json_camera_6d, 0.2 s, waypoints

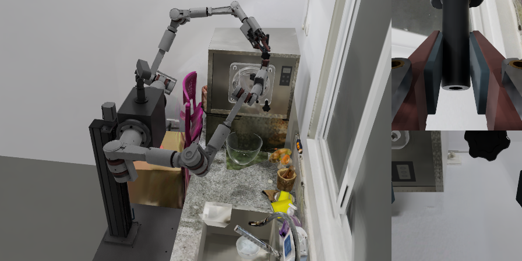R 334 -291 1733, 34 -54 77, -1 -82 -57, 77. L 346 -393 1817, 45 82 -35, -56 56 60, 16. Base. Head 24 24. Camera 1631, 0 -83 -56
{"right": {"position": [0.334, -0.291, 1.733], "rotation": [-0.941, -0.188, 0.280, -0.005, -0.821, -0.571], "gripper": 0.077}, "left": {"position": [0.346, -0.393, 1.817], "rotation": [-0.694, 0.074, -0.716, -0.564, 0.562, 0.605], "gripper": 0.016}, "base": [0.000, 0.000, 0.000], "head": [0.420, 0.420]}

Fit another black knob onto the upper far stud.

{"right": {"position": [0.334, -0.291, 1.733], "rotation": [-0.941, -0.189, 0.281, -0.006, -0.820, -0.572], "gripper": 0.078}, "left": {"position": [0.350, -0.381, 1.809], "rotation": [-0.649, -0.020, -0.760, -0.629, 0.577, 0.521], "gripper": 0.000}, "base": [0.000, 0.000, 0.001], "head": [0.418, 0.421]}
